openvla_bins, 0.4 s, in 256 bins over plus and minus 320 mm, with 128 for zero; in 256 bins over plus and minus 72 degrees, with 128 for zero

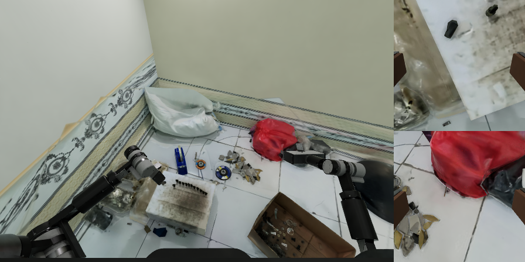R 480 108 964, 1 -7 100, 100 -3 -1, 74. L -196 235 927, 13 53 83, 78 47 -42, 74. Base. Camera 1072, -1 -67 -75

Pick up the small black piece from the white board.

128 128 128 128 128 128 255 136 135 139 124 138 145 255 128 128 128
